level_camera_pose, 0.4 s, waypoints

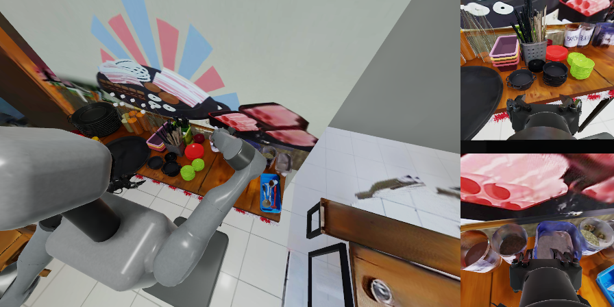R 65 827 717, 35 79 50, 87 -7 -49, 43. L -580 893 499, 43 59 68, 85 0 -53, 89. Camera 1018, 0 79 62, 100 0 0
R516707429535579550587493451043 L355723375543559568585500447089

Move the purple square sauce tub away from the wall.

R519721433535579550587493451044
